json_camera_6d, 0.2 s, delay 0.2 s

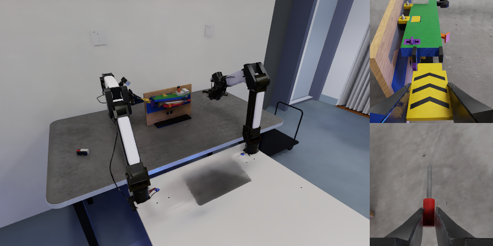R 178 -167 1377, -21 27 94, 98 11 19, 10. L -245 -128 1143, 76 16 63, 52 45 -73, 34. Camera 666, 0 -87 -49
{"right": {"position": [0.178, -0.167, 1.377], "rotation": [0.058, -0.957, 0.284, 0.976, 0.114, 0.186], "gripper": 0.010}, "left": {"position": [-0.245, -0.128, 1.143], "rotation": [0.401, -0.878, -0.260, 0.515, 0.451, -0.728], "gripper": 0.034}}

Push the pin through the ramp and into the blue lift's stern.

{"right": {"position": [0.143, -0.169, 1.331], "rotation": [0.081, -0.960, 0.267, 0.954, 0.153, 0.260], "gripper": 0.000}, "left": {"position": [-0.246, -0.129, 1.144], "rotation": [0.404, -0.876, -0.263, 0.518, 0.456, -0.724], "gripper": 0.000}}
